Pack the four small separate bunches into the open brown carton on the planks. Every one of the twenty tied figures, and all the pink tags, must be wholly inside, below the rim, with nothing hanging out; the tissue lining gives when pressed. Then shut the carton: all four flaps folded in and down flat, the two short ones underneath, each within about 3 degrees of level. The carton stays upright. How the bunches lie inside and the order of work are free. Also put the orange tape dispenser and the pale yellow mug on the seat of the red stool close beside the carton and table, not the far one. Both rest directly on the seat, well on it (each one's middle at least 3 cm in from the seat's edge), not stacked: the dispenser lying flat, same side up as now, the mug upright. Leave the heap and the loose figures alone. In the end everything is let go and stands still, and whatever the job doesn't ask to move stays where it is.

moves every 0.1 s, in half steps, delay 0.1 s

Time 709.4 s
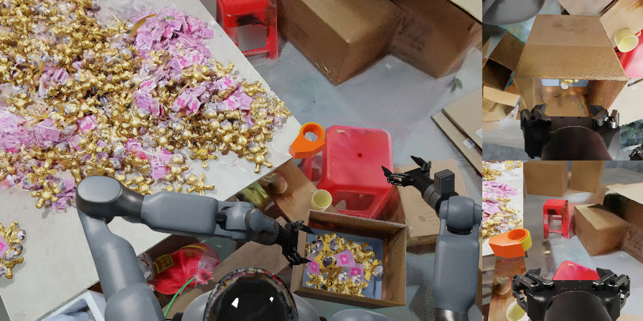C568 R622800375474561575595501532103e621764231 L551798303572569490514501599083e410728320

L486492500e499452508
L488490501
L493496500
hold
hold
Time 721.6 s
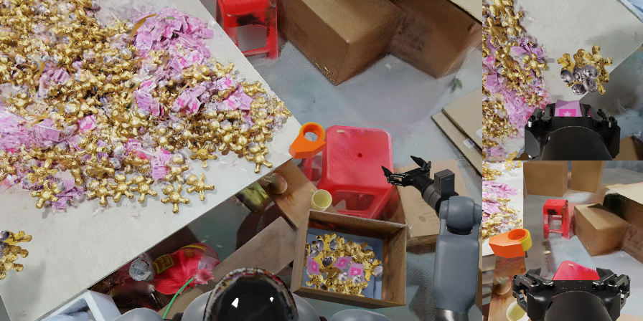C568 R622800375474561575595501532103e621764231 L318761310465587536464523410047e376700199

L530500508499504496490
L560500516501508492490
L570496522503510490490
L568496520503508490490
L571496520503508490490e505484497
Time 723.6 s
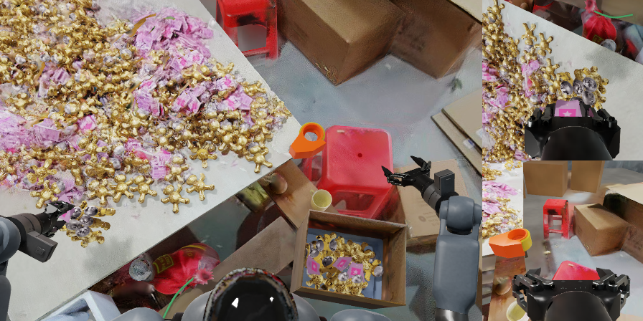C568 R622800375474561575595501532103e621764231 L383760324505590544452541422047e375698201

L574498511500510490490
L574498511500510490490e491494519
L575498508499510491490e489492523
L575498508499510491490
L575498505497512490490
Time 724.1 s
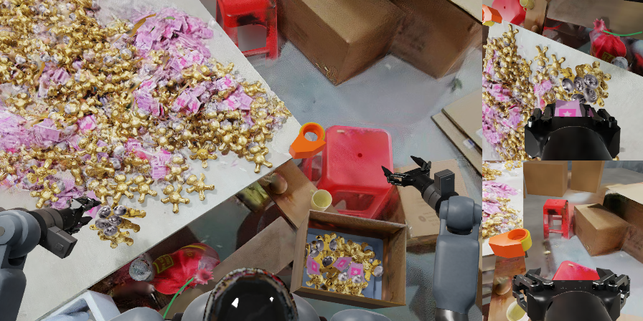C568 R622800375474561575595501532103e621764231 L401759326517589543450545426047e373698205

L577498504497512490490
L572498505499510491490
L574498504496510491490
L576498502496512491490
L574496501496512491490
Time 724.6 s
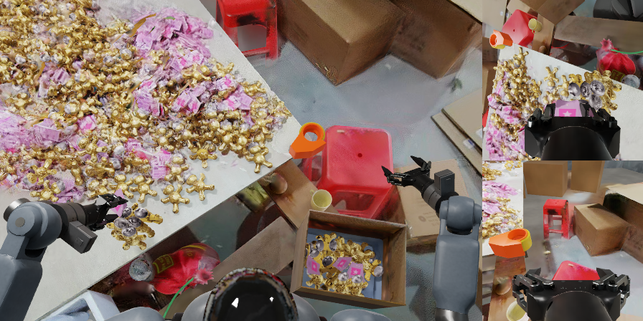C568 R622800375474561575595501532103e621764231 L420759327528588538448548429047e369700213

L575496498496510491490
L576496500496512491490
L575498498496512491490
L574498496496510491490
L574498494496512491490
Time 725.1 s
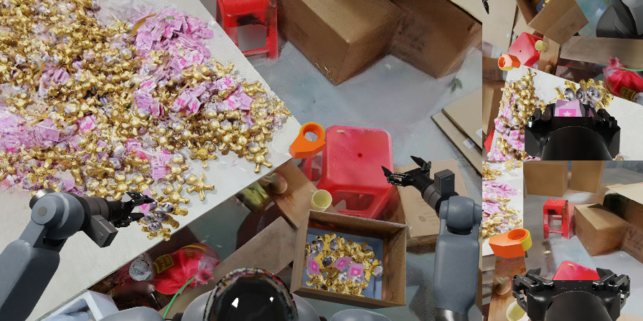C568 R622800375474561575595501532103e621764231 L438759327538587532446549432047e365703224

L574498494496512491490
L573496492493512490490
L576496490493512490490
L573496492496510491490
L573496489496512491490
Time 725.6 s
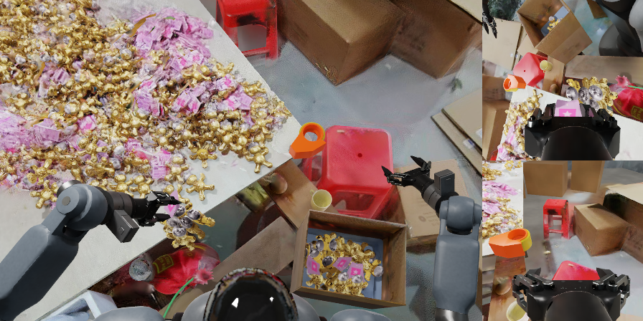C568 R622800375474561575595501532103e621764231 L454758325547585524444550434047e363707236

L575496488494512492490
L572496488494512492490
L573496485493512490490
L573496485493510490490
L572496483494510492490
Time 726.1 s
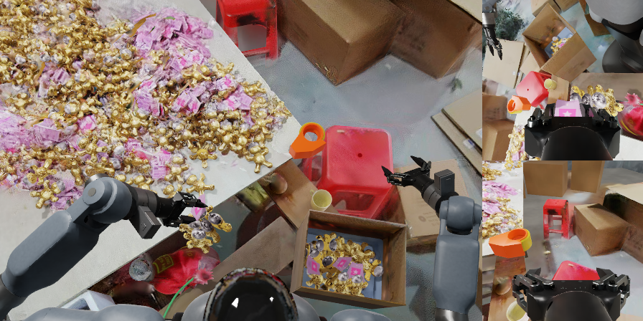C568 R622800375474561575595501532103e621764231 L474757322556582514442551437047e363712254

L572496480494510492490
L574496479494510492490
L572496480494512492490
L571496479494512492490
L570496482494508492490
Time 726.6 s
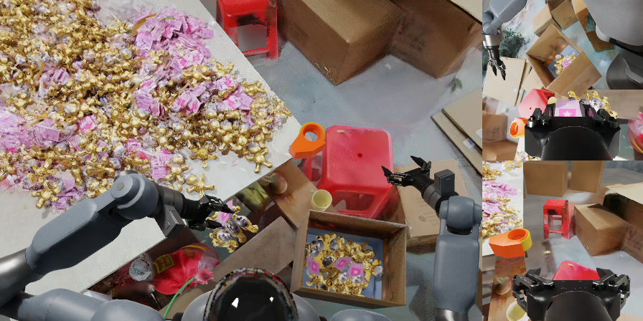C568 R622800375474561575595501532103e621764231 L492757317562578505440552439047e367717271

L570496482495508493490
L569494480495510493490
L572494480495510493490
L569494483494508495490
L569494483495508493490
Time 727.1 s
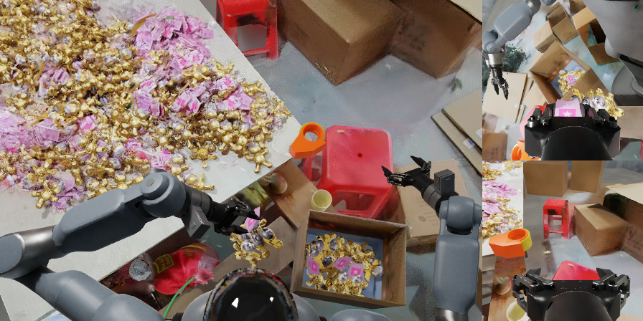C568 R622800375474561575595501532103e621764231 L510756312566575497438552441047e375722288

L572494483495506493490
L568494481495506493490
L569494483497506495490
L571494486497506495490e556502561
L571492486497506495490
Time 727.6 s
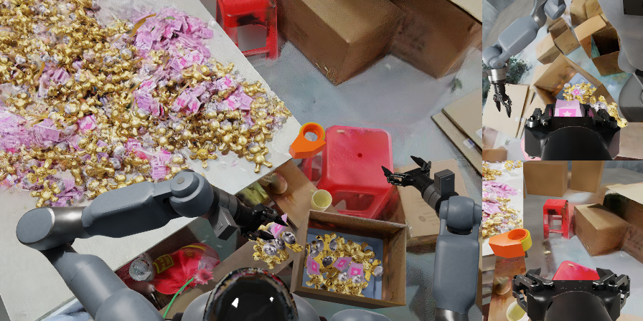C568 R622800375474561575595501532103e621764231 L527755307569571490437553443047e387726303

L569494490495506496490
L572496488497506495490
L570496492497504495490
L570498492
L573500495496502498490
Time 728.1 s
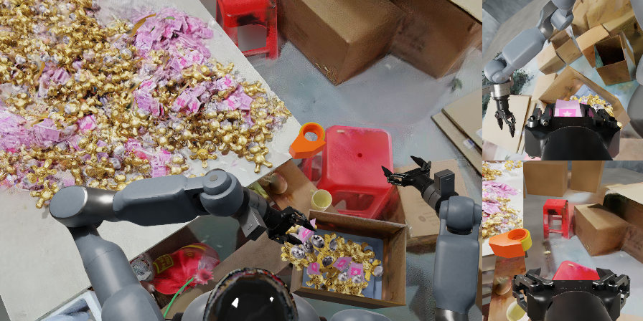C568 R622800375474561575595501532103e621764231 L545753304571568485437554444047e403728316

L571502493
L571510496496500498490e560492533
L571516496e560490529
L568520498497502500490
L560532499496500501490
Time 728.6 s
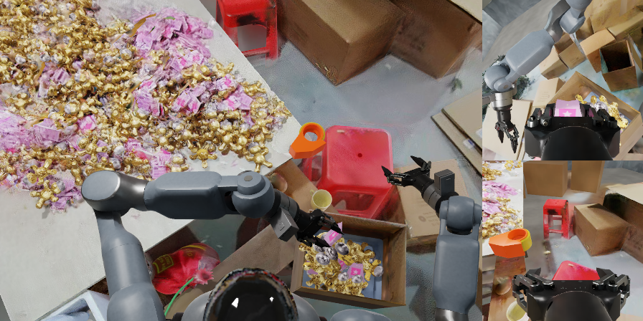C568 R622800375474561575595501532103e621764231 L561755302572567483437553443047e418727324

L556546502
L549552499497498502490
L536556499496498505490e533504508
L523566498495498506490e523502505
L517568500496498505490
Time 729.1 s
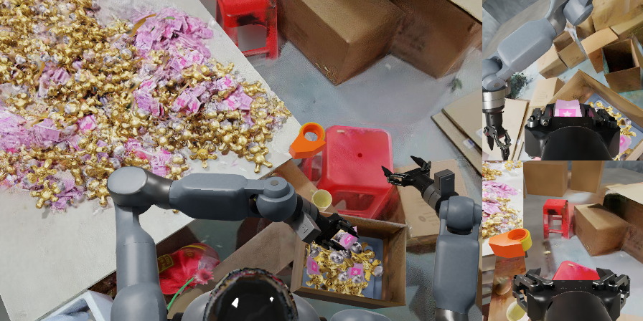C568 R622800375474561575595501532103e621764231 L574766302571568482437550441047e430731327

L512568499496498505490
L506570498497498507490
L504570499497498507490
L505570497496498508490
L503572498496498508490
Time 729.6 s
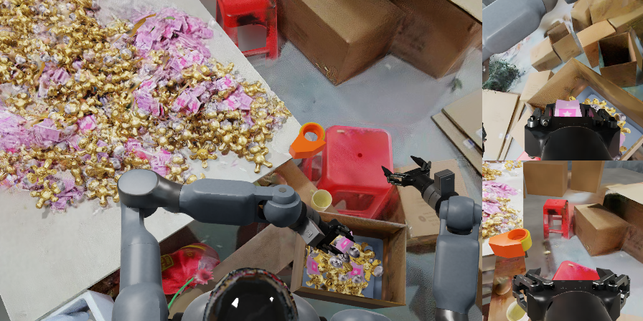C568 R622800375474561575595501532103e621764231 L576784302567572482435545439047e433735327

L503570498497498507490
L502570496497498507490
L502570496496496505490
L503570498496496505490
L505572497497496507490e519518496
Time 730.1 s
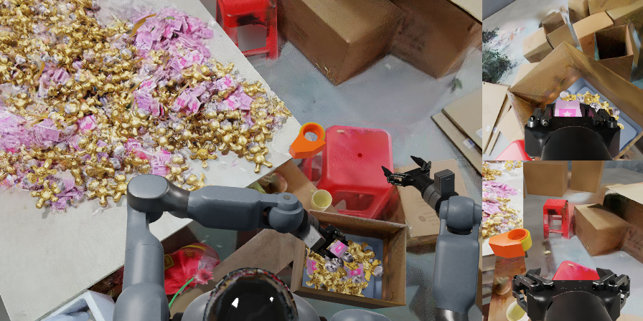C568 R622800375474561575595501532103e621764231 L576804302563576482434539435047e437742325

L508572497497496507490e524518495
L505570497497496507490
L510570497497496507490
L515570494497496507490
L517566496499496506490
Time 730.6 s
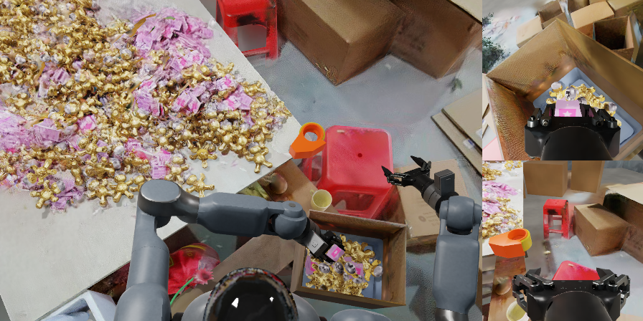C568 R622800375474561575595501532103e621764231 L577822302559579483435534432047e442748323

L510544497
L510534497500496503490
L512532496500496503490
L511534492499498506490e518528484
L509528496e516526484
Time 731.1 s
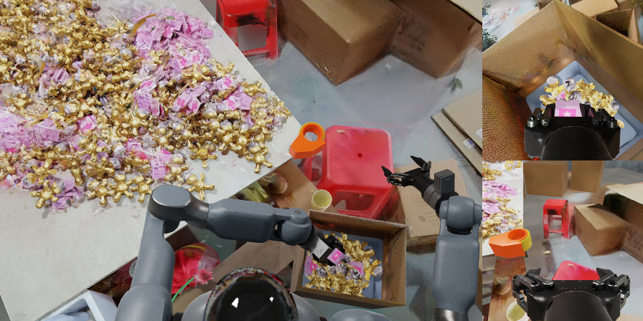C568 R622800375474561575595501532103e621764231 L580833301556581484435531430047e447753321

L512518496
L509514499498498501490
L508514497
L508514497
L507516495500498500490
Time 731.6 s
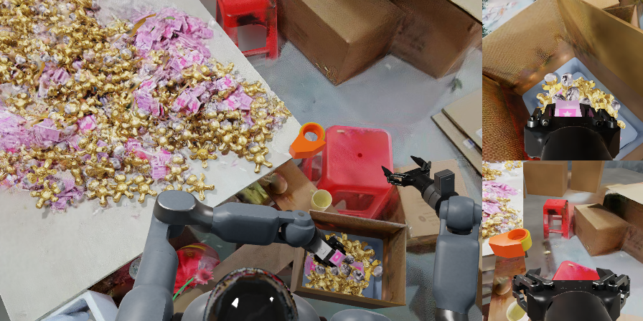C568 R622800375474561575595501532103e621764231 L581838301555582485436530429047e450756319

L507514495
L504510495
L499506498
L499506498e501510494
L499506498e501510494
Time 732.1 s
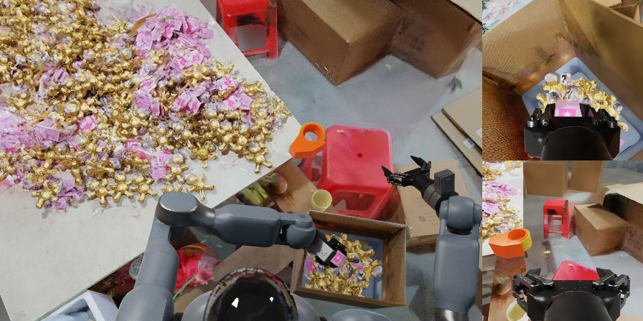C568 R622800375474561575595501532103e621764231 L583839301555582485437530429047e451758318

L499504498
L497504500
L497504500
L497504500
L497502500
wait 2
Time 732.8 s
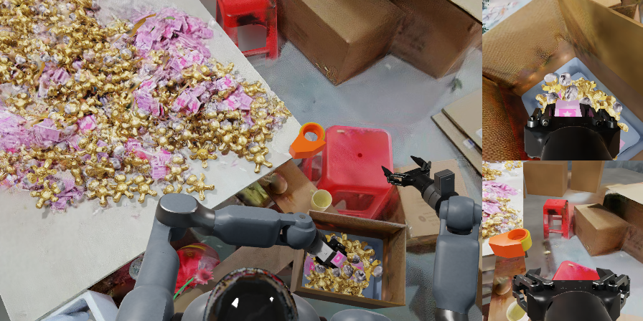C568 R622800375474561575595501532103e621764231 L583839300555582485436530429047e451759317

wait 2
L498502501500500503537
L498502501500500503537
L501500502500500500532
L509490499500500497514
L506492498
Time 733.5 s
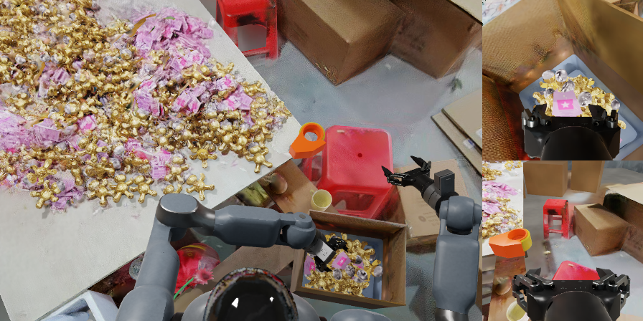C568 R622800375474561575595501532103e621764231 L581841301554583485436529429081e451758317

L504494499
L504496499
L503496500
L487462502498504501500
L474426504498506504500
L465400513498506504500
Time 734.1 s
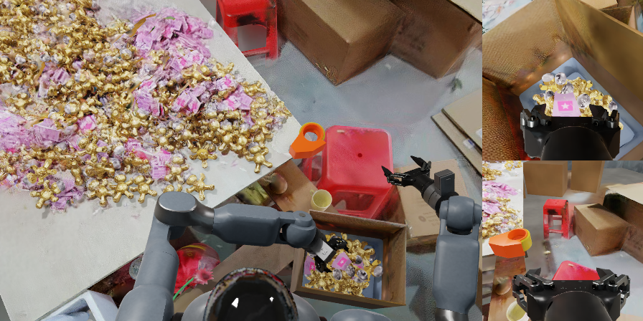C568 R622800375474561575595501532103e621764231 L580836300553583484435527429083e449756319

L460394506496508505500
L457392509498508504500
L455392510500508500500
L457400509500508500500
L460408506500508500500
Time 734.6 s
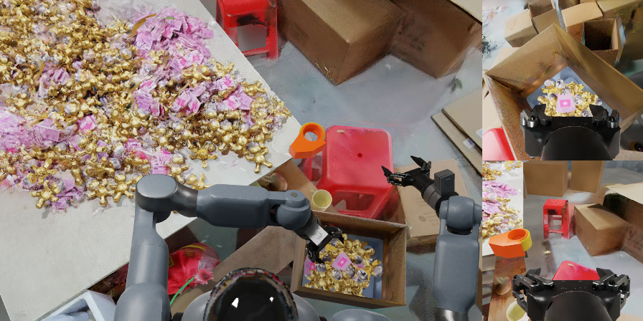C568 R622800375474561575595501532103e621764231 L570809303549584478430524433083e441742325

L480448502
L492484503
L496502498
L497504500
L497502500
L497502500
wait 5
R505502472498490494460 L487500502500500500460
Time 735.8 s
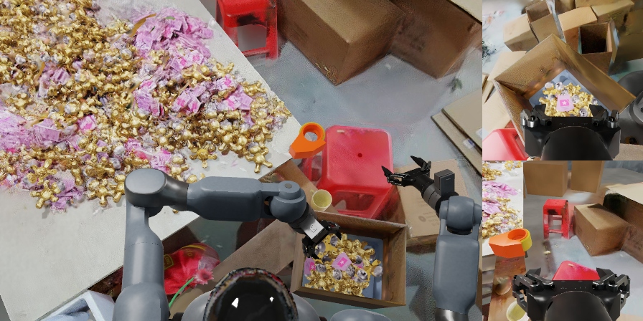C568 R622800375474561575595501532103e622763230 L566800303549584477428524435083e436736327

R508502445495482489460 L476498505500500500460
R514502431493482487460 L470498507498502501460
R510500429493482490460e531438453 L471496504498502501460
R509502427493484493460e524442451 L471496508500500500460
R510500429493488493460 L472496505500500500471e474476501
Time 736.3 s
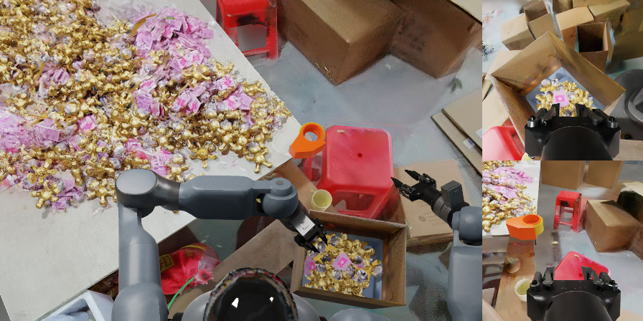C568 R624800363469565569590496544051e626755223 L560800305548584476427523435030e432735326

R508502428495490496465 L470496507500500503488e476474500
R508498428496490498478 L470498509
R509502427497494500493 L470500507
R510502429497496500500 L470500507
R508502428497496500500e486482449 L470502507500502500500
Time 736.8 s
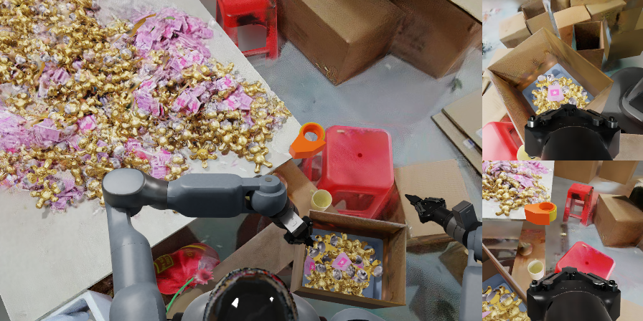C568 R627800343465569563585495553000e625748210 L552800306547585475427521435000e424731326

R509498430497496500500e484482450 L472504505e478482496
R508500425496496501500 L472508505500500503500e480482497
R509500427 L473510507
R509500430497498500500 L475514506
R509500430 L475518506
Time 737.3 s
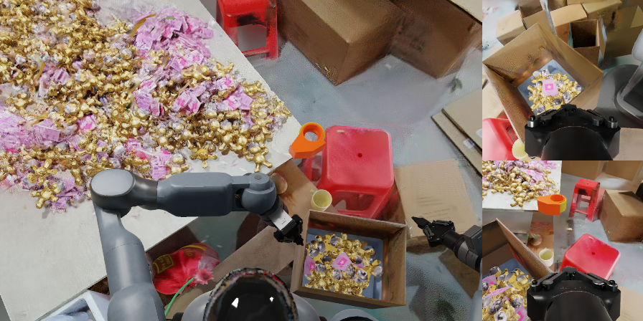C568 R629799324463571560583497555000e620746197 L545801308546585474426520435000e419729324

R512498430497498500500 L484524502500500503500
R510500429 L491528501
R510502429497498500500 L497530502
R509506427494498499500e481466457 L500532503
R510516431494498499500e486458460 L505532504
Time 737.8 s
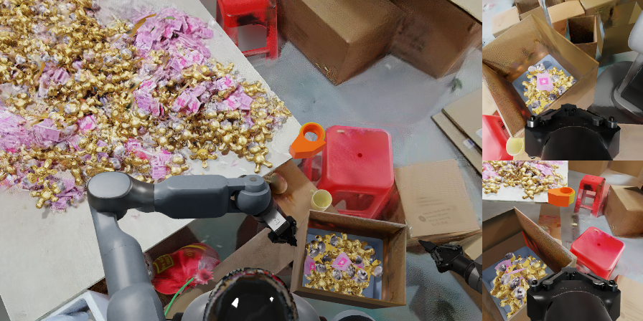C568 R631799307461572558582498557000e613743187 L541808308545586474426519435000e417730323

R505526432494498499500 L508532501
R500544441493498500500 L516528498
R495554455493498500500 L520526498
R480562475493496500500e503480493 L525522497499498498500
R471564487496496501500e509482499 L523522498
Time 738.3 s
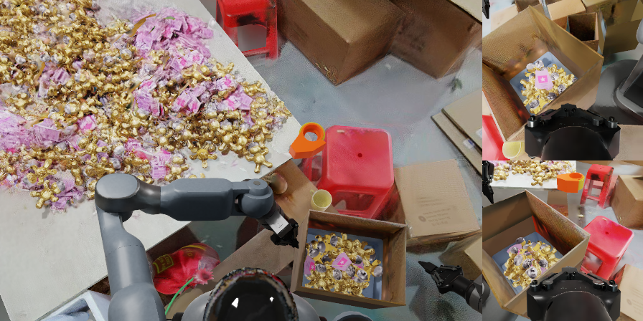C568 R631809293461575553580500559000e610738181 L544815308545585474426519435000e420734323

R456556497495492503500 L525520497
R446546504495492503500 L529516496500500497500
R440526513498490501500 L544514496
R435514512500490503500 L557514494502500496500
R438516513501492502500 L563518492
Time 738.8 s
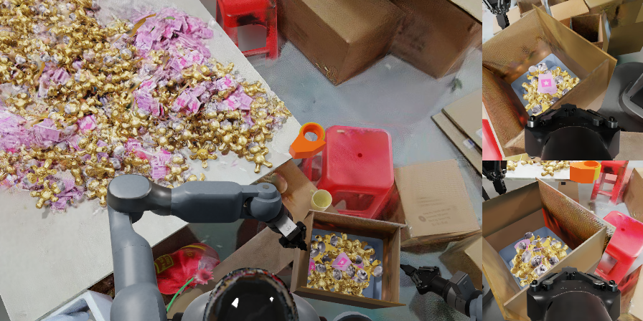C568 R619820293456576548577504564000e611737181 L552819306547584474427520435000e426739324

R441524510500492500500 L557526494
R444534508498494501500 L551536496502498499500
R448540510497494500500 L548544498
R457546509496494498500 L539552496503498500500
R461548508498496497500 L536554496504498502500
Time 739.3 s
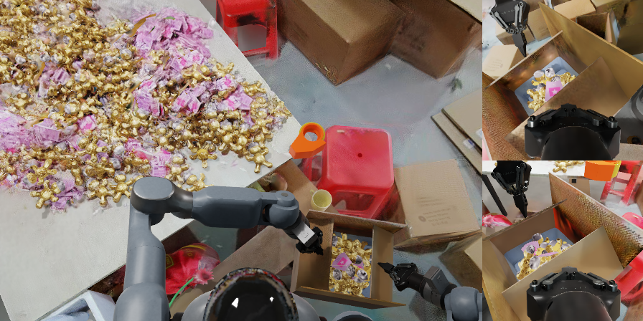C568 R607827295454577545573504568000e611739182 L564826304548584475428522435000e438744324

R474546504498498497500 L525550497
R481542501498498497500 L517544500502498503500
R491536501 L508538504
R494530502497498500500 L508532501e510528486
R497526502498498497500 L504528502501498502500e507528485
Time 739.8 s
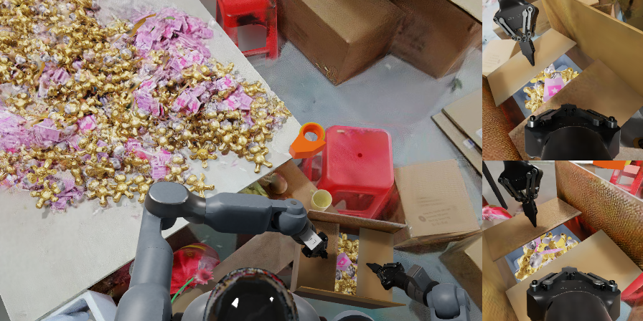C568 R601838296455579542572503569000e612743185 L570837303547585477428522435000e445749322

R500524503 L507522500
R500514500 L507512503
R502506499 L502508503
R507474513500498497500 L496474488501502502500
R510442527501496494500 L492442471498508501500
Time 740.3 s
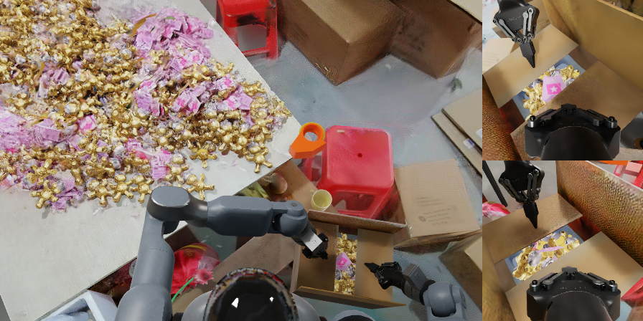C568 R601841297456580541571503570000e613744187 L570840303546586477428522434000e446752321

R511412546505492494500 L494410457496512498500
R507406547505490494500 L495402459496512498500
R511404549506492491500 L493400453497514500500
R510404552506492491500 L493400453499514498500e495474511
R510410555507492490500 L492406447498514497500e496480508
